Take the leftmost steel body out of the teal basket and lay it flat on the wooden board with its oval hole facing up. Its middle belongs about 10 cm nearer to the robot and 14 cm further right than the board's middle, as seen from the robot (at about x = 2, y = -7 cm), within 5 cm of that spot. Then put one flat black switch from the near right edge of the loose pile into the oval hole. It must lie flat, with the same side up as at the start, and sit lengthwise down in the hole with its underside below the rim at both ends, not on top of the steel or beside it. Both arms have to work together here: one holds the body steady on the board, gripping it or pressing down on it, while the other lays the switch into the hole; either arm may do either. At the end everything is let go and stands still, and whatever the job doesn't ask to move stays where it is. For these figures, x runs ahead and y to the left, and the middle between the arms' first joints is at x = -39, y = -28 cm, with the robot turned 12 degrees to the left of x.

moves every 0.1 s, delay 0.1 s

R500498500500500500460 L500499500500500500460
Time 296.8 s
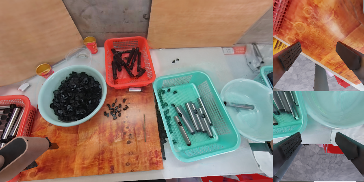C567 R624623251500600499600500505081e655588213 L416636245499600502573500568082e442603202

R500493503501500500460 L500499502500500500460
R500493503501500500472 L499499502500500500464
R500493504501500501484e514485500 L499499501500500500476
R500494504501500501493e518483499 L500498501500501500490
R503494503 L500498502
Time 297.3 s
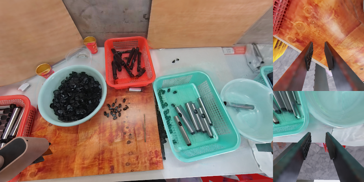C567 R623621250499600498600501506033e657586213 L417635245499600502573500568025e442603202

R502494504
R500494504
R500495503e511486500
R500495503e514484499 L500499501
R501494504
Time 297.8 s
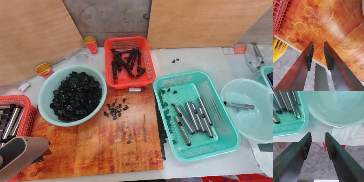C567 R624620250499600498600501506031e661581213 L416635245499600502573500568023e441603202

R501494504
R500494504 L500499500
R500495504e509487500
R500495504e511485499
R502494504 L500499500
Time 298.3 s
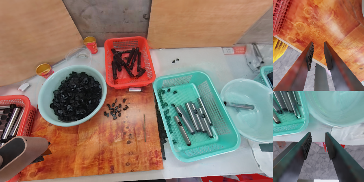C567 R624619250500600498600501506031e664577213 L416635245499600502573500568023e441603202

R500494504
R500495504
R500496504e505492500
R500496504e505492500
R500496504
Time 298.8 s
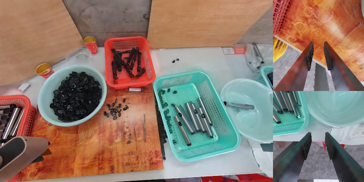C567 R624618250500600498600500506031e666574213 L416634245499600502573500568023e441603203

R500497504
R500497503
R500498502
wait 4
R493505504501500500500e496502502
R473520514503498500500e485509506
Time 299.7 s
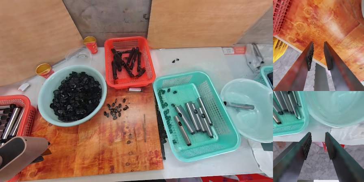C567 R624617252499600500600501505031e663575214 L416634245499600502573500568023e441603203

R449536524507495500500e472516510
R426547528510491500500e460521512
R412551526511488501500e453523512
R405548521513486502500e451522510
R408539513513485503500e454519506
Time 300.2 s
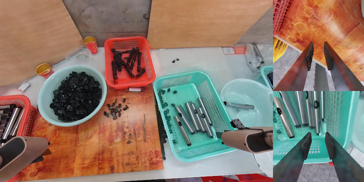C567 R591638263497599516598500518031e650582217 L416634245499600502573500568023e441603203

R423527504511487503500e462514504
R450516500507492502500e476509502
R480506499503496501500e490503501
R495501499
hold
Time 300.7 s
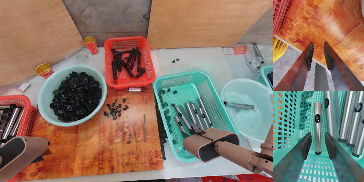C567 R563648265489595528594501534031e636588218 L416634245499600502573500568023e441603202

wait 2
L502500503501501501500e501502499
L507501511504504503500e501505496
L517503520507508506500e502509492
L529506525509511507500e503513489
L541508526509515505500e504514487
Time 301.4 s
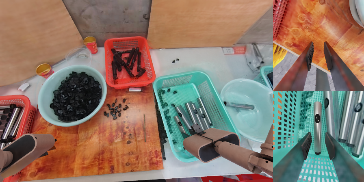C567 R564648265489595528594501534031e636588218 L421635251493599509579500562023e442605200

L553510522509517504500e505514486
L559510515509516502500e505514485
L560511508507516500500e505513485
L551510502505513499500e505510488
L532506499503508499500e503506492
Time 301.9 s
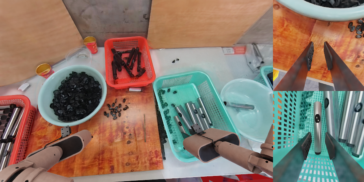C567 R564648265489595528594501534031e636588218 L450640262494596528593496536023e444611194

L512503498501503500500e501503497
L502501499
hold
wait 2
L505499506502502500500e498499502
L517496522506506502500e493496507
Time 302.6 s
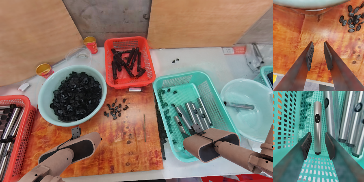C567 R564648265489595528594501534031e636588218 L454640262495595530595495532023e444612194

L531495538510512504500e488492514
L544497546512516504500e484489518
L551503544512518504500e481487520
L550510535511518504500e480486519
L542517525508515504500e482486517
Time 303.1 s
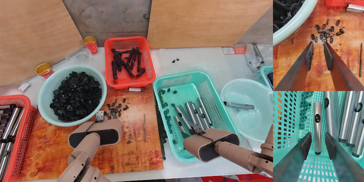C567 R564648265489595528594501534031e636588218 L477641284501587549600497504023e437608200

L529519516505511503500e486488514
L515513509502507502500e491492508
L504506503501503502500e497496504
hold
hold
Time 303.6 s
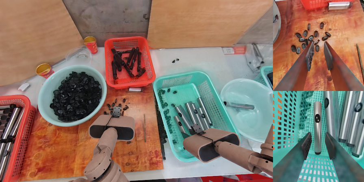C567 R564648265489595528594501534031e636588218 L485646288503585553600500493023e432604204

hold
hold
R498504501 L498505501500500500484
R497507502 L496511502500499500484
R498511501 L496511502500499500495
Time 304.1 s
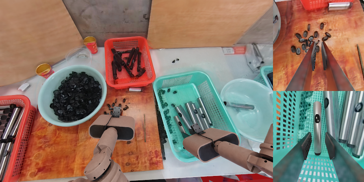C567 R564649265489595529594501533031e636588218 L485647289503585553600500493008e432604204

R499513500 L499510502
R500514500 L500508502
R500514500 L500506501
R500508499 L500504500
R500502499 L500503500
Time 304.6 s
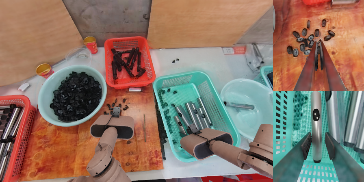C567 R564655265489595528594501533031e636591216 L484651290503585553600500493003e431606203

R499500500500500500469 L502502498
R499500500500500500469 L505501496
R500500500500500500478 L508501495
R500500500500500500478 L509501495
R500500500500500500478 L508501495
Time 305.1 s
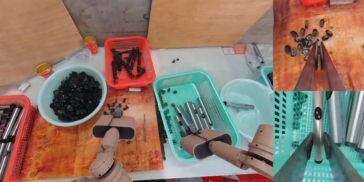C567 R563656265489595528594501533022e636591216 L486651289503584554600501494003e433606203

L507501495e509503496
R500494500 L504497497e507502497
R500489500 L502494498
R500487501 L501492500500500503519
R500486501 L501492500500500506519
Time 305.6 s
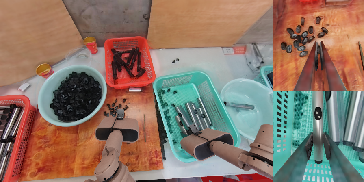C567 R564653265490595528594500533022e636590217 L488650287501585553600502495016e436606202

R500486501 L501490500500501504506
R500486501 L501490500
R500491501 L500495501
R499497500
hold
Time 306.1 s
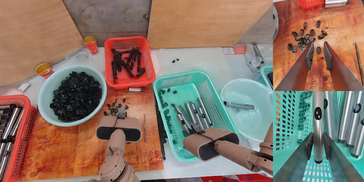C567 R564648265490595528594500533022e635587219 L489647287498585553600506494022e438604204

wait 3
L500506500500500498500e496505497
L498519499500500495500e489512491
L496523498499500495500e487513489
L497513498e494507494
L499504499
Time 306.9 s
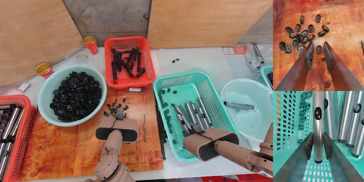C567 R564648265490595528594500533022e635587219 L488652287503585553600500493022e435607202

hold
hold
hold
L500501500500500500486
L500501500500500500486
hold
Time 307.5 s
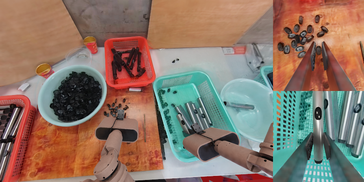C567 R564648265490595528594500533022e635587219 L489652287504585553600500493012e435607201

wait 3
R501496500 L500494500500500500505
R500491500 L500489499
R500488501 L500487499500508500500
R500488501 L501486501501516500500
R500487500 L497487500501518500500
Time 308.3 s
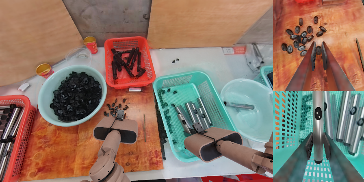C567 R564644265490595528594500533022e635585220 L489649286507585552599501484011e432606202

R500488500 L494489498500519500500
R500488501 L492490497500519499500
R500488500 L492490497500518499500
R500488500 L492490497500518500500e477493503
R500488501 L493489497500518500500e478491504
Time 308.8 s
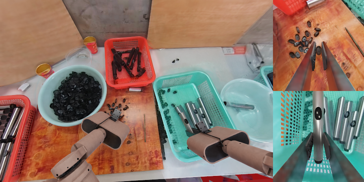C567 R564638265490595528594500533022e635582221 L486644284526585545586501450011e417603204

R500488501 L494489497500518499500
R499488500 L493489498500518499500
R499487500 L492489497500518500500
R500487500 L493489497500518500500
R500488501 L493489497500515500500
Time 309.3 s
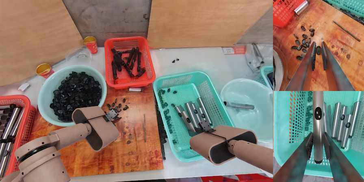C567 R564632265490595528594500533022e634579223 L484639281541585533562501422011e406597207

R500488501 L492489498500512499500
R500493500 L495493499500506499500
R500497500 L498497501
hold
hold
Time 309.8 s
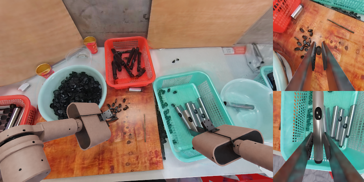C567 R564628265490595529594500533022e632577224 L481636280545585527551500414011e402592209

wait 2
R491500500500498500490e493499502
R469499499499492500490e477496505
R443496495499486500490e458492508
R420493490500481501490e443488507
R411492484500478500490e435485504
R412491477501477499490e434482499
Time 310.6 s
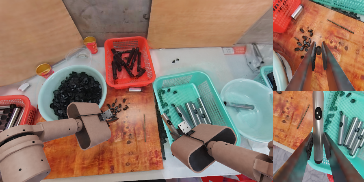C567 R534626261483596523582501557022e613573225 L482636281545585527551500414011e402592209

R420491474502479499490e440482494
R437493477502484499490e452485492
R461495484501490499490e470490494
R484498492501496500490e488496497
R496500498
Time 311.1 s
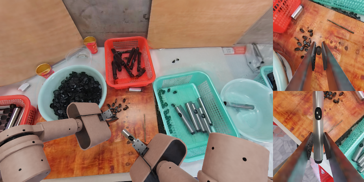C567 R507623251478595521566498576022e591566223 L482636281545585527551501414011e402592209

hold
hold
hold
R490517499499497500490e493506496
R470554496499492500490e479521485
R458582490500490499490e469531476
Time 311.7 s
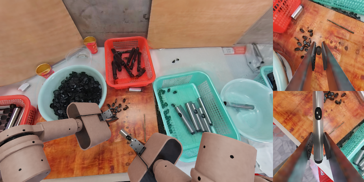C567 R504629252477595521563498578022e589568222 L482636281545585527551500414011e402592209

R467568486500491499490e473525478
R485531491500496500490e487512489
R496507496
hold
hold
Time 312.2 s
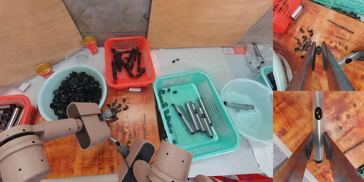C567 R494651248477595519555497583022e581577215 L482636281545585527551500414011e402592209

hold
R500502500e499500499
R500507500e499502498
R500508501e498503498
R500505500e498502498
hold
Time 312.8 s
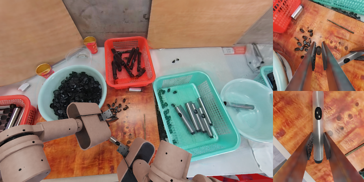C567 R494652248476595519555497583022e581577214 L482636281545585527551500414011e402592209

hold
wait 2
L500501500500501501500e501499501
L500503498500503502500e502498502
L501505496499507502500e503497503
L501508493499510503500e505495505
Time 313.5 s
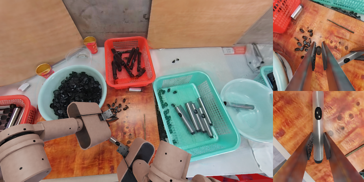C567 R494652248476595519555497583022e581577214 L482637280545586524546501411011e403591210

L501509492499512504500e506494506
L501510490498515505500e508492507
L502510488498516504500e509491508
L503509486498518504500e509491508
L502508484498520503500e510489508
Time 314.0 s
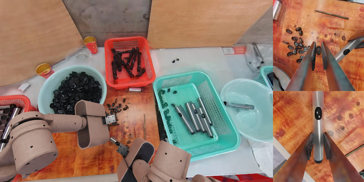C567 R494652248476595519555497583022e581577214 L483642274543590509519501402011e406588213

L503506484498521502500e510489508
L503505483497521501500e511488509
L504502483497520500500e511488508
L503500483498520499500e510488507
L503498483498520497500e509489507
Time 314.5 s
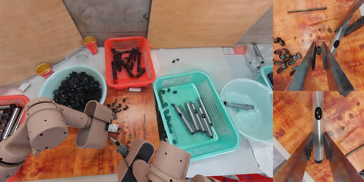C567 R494652248476595519555497583022e581577214 L485645265542590489479498402011e411582217

L503497485497518496500e509489506
L504496486498516496500e510489506
L504495487499514496500e508490505
L503495489499512496500e507491504
L502495491499510497500e507492504
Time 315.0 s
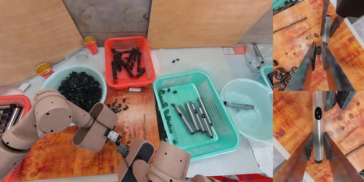C567 R494652248476595519555497583022e581577214 L486643258543586475453498412011e415578220

L502496494499508498500e506494503
L501498497499504498500e504496502
L501499499e501499501
hold
hold
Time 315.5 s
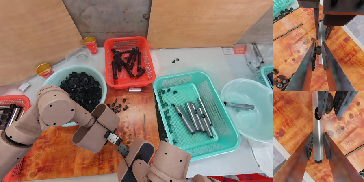C567 R494652248476595519555497583022e581577214 L487642256544585469445498417011e416576221

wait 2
L498504498e497504498
L495512494501500501500e491511495
L495514492e489513494
L497508495e494507496
L499502499
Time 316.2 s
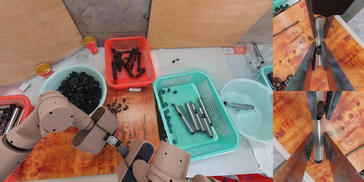C567 R494652248476595519555497583022e581577214 L486645254543585470444499417011e414578219

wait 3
L500502499e498502499
L500505498500499500500e497505498
L500506498e498505498
L500504498e499503499
hold
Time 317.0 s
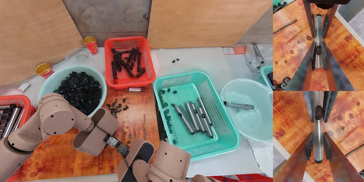C567 R494652248476595519555497583022e581577214 L486647253543585470445499417011e413580218

hold
hold
hold
L500500500500500501514
L500500500500500501508
hold
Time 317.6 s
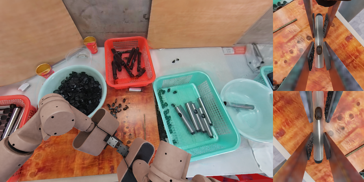C567 R494652248476595519555497583022e581577214 L486647253543585471445499416021e413580218

hold
hold
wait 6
R500499500500500500514 L500495500
R500499500500500500509 L500491500
L498489502
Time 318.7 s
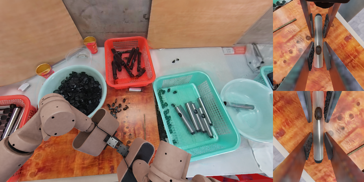C567 R494652248476595519555497583030e581577214 L486646253543586470445498416020e413580219

R500499500 L496489503
L495489504
R501499500 L495489504
R500494500 L495489504500500499540
R500489500 L495489504500500499540
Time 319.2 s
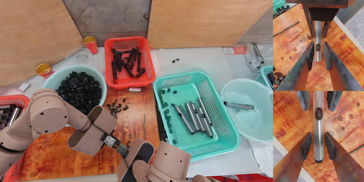C567 R494652248476595519555497584031e581577214 L484640254543585470445498416044e412576220

R501487500 L495489504500500500526
R502486500 L496488504501500500511
R503487498500500500539 L496488504
R505487497500500500539 L495489504
R505488497500500500515 L495489504
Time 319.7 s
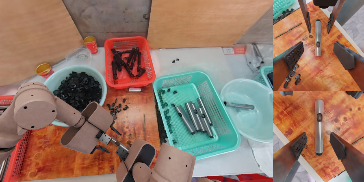C567 R494646246476595519554497584062e582575216 L481635256543586471445499416070e411573220

R505488498 L495489504
R505487497 L495489504e503497501
R506488497 L495489504e504498501
R506488497 L496489504
R506488497 L496489504
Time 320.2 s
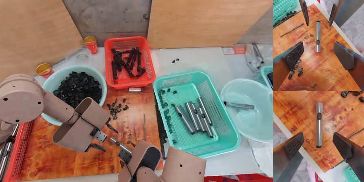C567 R497639244476595519554497584069e584573218 L478629258543586471446499416070e411571221

R503493499 L498493503
R501497500 L499497501
hold
hold
hold
